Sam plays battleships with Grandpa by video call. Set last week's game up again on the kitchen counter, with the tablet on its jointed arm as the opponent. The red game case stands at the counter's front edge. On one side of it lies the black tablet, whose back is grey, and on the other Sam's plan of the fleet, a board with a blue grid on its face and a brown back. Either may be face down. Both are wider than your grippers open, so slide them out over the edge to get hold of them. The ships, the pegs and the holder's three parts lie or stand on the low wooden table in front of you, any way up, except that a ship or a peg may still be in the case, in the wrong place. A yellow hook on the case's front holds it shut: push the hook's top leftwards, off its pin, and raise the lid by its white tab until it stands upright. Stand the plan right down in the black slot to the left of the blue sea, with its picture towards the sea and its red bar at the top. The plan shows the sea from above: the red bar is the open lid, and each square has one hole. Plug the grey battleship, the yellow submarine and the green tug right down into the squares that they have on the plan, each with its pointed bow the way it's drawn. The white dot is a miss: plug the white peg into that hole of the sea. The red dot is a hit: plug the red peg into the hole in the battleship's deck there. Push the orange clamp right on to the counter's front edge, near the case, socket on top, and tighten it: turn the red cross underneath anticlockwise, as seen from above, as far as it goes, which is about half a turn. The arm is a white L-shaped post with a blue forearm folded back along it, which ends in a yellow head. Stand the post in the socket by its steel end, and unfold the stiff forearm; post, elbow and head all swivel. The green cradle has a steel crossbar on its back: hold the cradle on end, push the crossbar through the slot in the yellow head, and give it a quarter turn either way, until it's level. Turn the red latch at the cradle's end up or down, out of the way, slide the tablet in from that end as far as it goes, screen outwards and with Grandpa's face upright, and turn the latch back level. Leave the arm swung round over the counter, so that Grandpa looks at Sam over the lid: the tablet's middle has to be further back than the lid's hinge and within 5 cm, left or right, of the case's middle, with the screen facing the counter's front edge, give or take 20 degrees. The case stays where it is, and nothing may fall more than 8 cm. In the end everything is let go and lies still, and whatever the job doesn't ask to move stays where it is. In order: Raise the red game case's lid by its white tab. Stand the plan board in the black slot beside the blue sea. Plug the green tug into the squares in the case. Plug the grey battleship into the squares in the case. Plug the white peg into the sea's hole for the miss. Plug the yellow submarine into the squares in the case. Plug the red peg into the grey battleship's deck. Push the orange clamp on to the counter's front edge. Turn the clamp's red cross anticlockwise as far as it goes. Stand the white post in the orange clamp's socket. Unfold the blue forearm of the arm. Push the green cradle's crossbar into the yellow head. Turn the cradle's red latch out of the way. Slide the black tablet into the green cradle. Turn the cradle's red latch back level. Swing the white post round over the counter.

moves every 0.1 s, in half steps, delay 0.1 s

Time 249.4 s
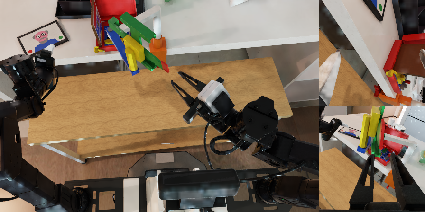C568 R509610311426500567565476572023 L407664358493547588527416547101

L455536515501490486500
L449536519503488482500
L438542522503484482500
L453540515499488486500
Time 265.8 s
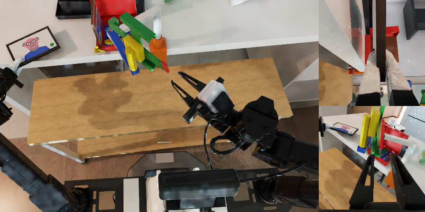C568 R509610311426500567565476572023 L379669363545500589499400500009

hold
L510472497507496513492
L522444493512490525492
L524444496511492523492
L531440492513492523492
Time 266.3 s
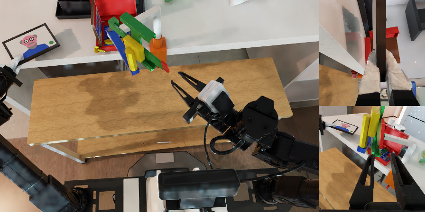C568 R509610311426500567565476572023 L381664362541500591509401496009

L531444488512488525492
L529454490509492519492
L533448488511492523492
L537446484512488527492
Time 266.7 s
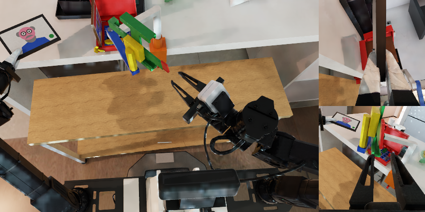C568 R509610311426500567565476572023 L385654361535499594525404490009

L533458486509492521492
L539452485511494523492
L541452481510488527492
L537460482509492521492
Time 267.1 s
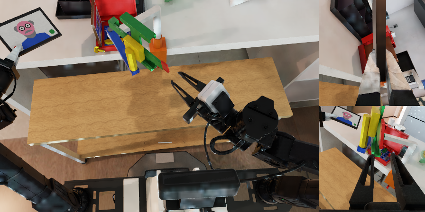C568 R509610311426500567565476572023 L391646358527498596541410486009

L543458481511494523492
L546460477510488529492
L541468481507492520492
L548464477509494523492
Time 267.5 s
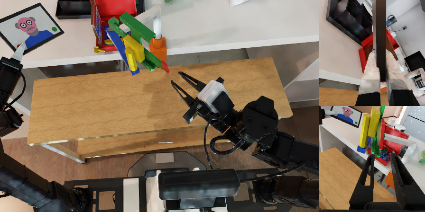C568 R509610311426500567565476572023 L399638355521496598557419485009

L550468471508488529492
L546474477505494522492
R523520491488504505509 L550474475505496522492
R543540485475508510509 L550482471504490526492
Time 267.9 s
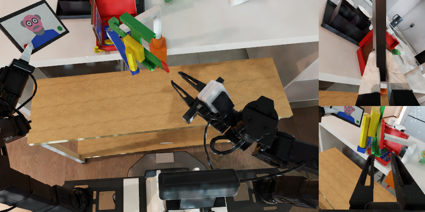C568 R509611311426500568566477572025 L407633350516495599570430486009

R543538483480508507506 L550484473505494522492
R537540484477508509500 L558488470504496526492
R535548484471510512500 L560494468502490532492
R527542488480508507500 L556498474499496522492
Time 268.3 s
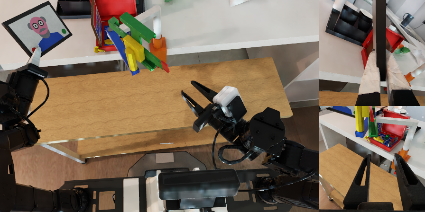C568 R517618309430507571571495570032 L415631345509496600583445490009

R521538491480506507500 L556502474499498522492
R518542493473506510500 L558512470496494530492
R516538495478506507500 L556514474496500524492
R510536497480506507500 L558518476494502524492
